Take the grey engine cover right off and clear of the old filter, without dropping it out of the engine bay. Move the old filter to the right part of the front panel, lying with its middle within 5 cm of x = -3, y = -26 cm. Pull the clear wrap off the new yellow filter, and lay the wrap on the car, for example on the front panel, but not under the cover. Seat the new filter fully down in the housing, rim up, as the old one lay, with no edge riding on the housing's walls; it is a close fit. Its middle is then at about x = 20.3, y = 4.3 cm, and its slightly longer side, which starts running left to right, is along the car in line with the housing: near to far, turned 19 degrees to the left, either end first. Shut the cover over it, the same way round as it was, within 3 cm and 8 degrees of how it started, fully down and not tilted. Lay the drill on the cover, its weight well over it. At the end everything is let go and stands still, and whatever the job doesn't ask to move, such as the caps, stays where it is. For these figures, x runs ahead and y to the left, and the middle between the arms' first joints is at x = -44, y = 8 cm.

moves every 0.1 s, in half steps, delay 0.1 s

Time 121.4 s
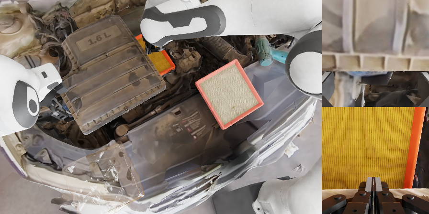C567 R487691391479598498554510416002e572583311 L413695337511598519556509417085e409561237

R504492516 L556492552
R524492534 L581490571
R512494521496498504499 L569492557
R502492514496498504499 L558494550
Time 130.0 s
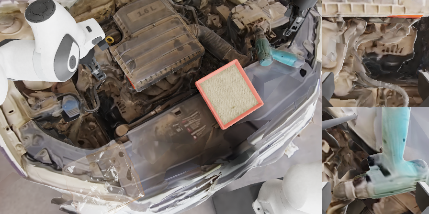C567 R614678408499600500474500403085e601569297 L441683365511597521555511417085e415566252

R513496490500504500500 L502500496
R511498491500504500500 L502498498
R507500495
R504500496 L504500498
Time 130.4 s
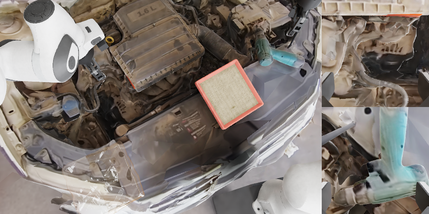C567 R616678407499600500472500404085e602569297 L440682365511597521555511417085e415566251

L504502498
hold
hold
hold
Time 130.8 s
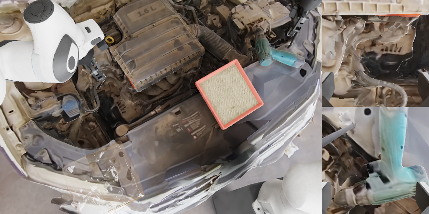C567 R616678406499600500472500404085e602569297 L441683364512597520555511417085e415566251

hold
hold
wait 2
R496518496500494500500
R491536491500486500500
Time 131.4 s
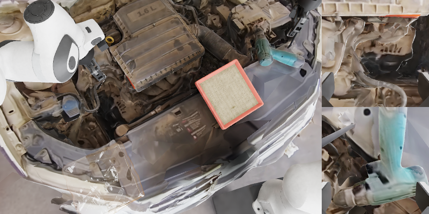C567 R615678406499600500474500403085e602569297 L441683364512597521555511417085e415566251

R488560487500478500500
R488570487500474500500
R491558491500480500500
R493556493500484498500
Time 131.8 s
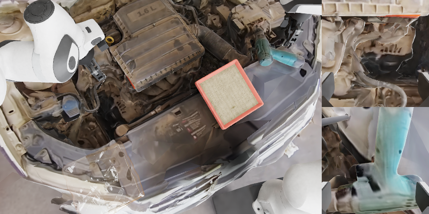C567 R613691403499600500490500401085e602571300 L441683364512597521555511417085e415566251

R493556495500486498500
R495554494500488500500
R498548500
R502534502
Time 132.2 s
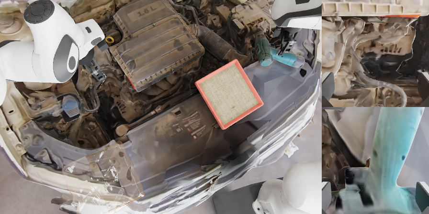C567 R612702402499600500498500400085e602574304 L441683364512597521555511417085e415566251

R500532502
R498530502
R498518502
R500514502
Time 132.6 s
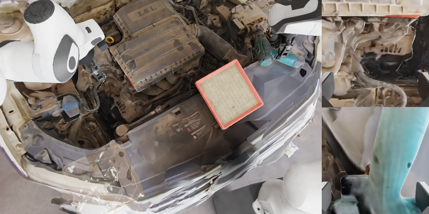C567 R612707402499600500498500400085e603575307 L441683364512597521555511417085e415566251

R500514502
R500518502
R498518502
R500516502
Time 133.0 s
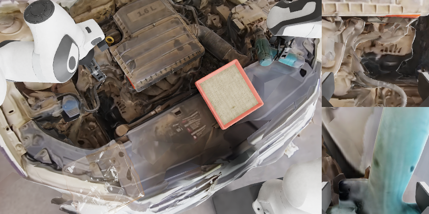C567 R612710402499600500498500400085e603577308 L441683364512597521555511417085e415566251

R500514502
R500510502
hold
hold
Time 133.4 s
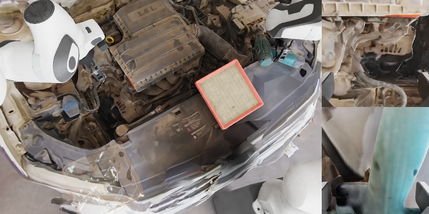C567 R612711402499600500498500400085e603577309 L441683364512597521555511417085e415566251

hold
R500500502500500500460
R500500500500500500460
R498500500500500500460
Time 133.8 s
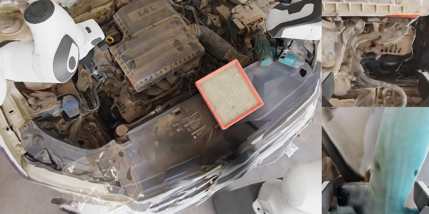C567 R612711402499600500498500400071e603577309 L441683364512597521555511417085e415566251

R498500502500500500460
R498502502500500500460
R498502502500500500460
R498502502500500500460
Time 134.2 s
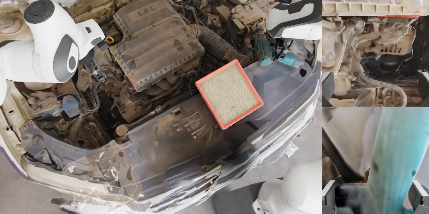C567 R612711402499600500498500400070e603577309 L441683364512597521555511417085e415566251

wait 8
R498496502
R498490502
R498470502
R498450502
R500416500
R504400498
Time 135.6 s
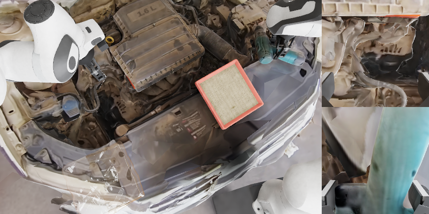C567 R612702402499600500498500400070e602575306 L441683364512597521555511417085e415566251

R504434498
R502474500
R502504500
hold
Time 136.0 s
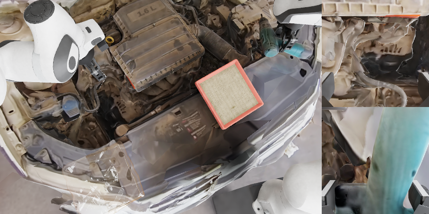C567 R612698402499600499498499400070e602572302 L441683364512597521555511417085e415566251

R502484502
R502484500
R502492498
hold
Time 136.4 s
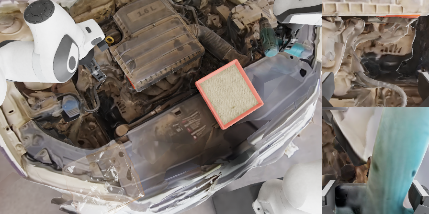C567 R612696402499600499498499400070e602572301 L441683364512597521555511417085e415566251

hold
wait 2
R478490504502498500490
R457480507502496500490
R434470507502494498490
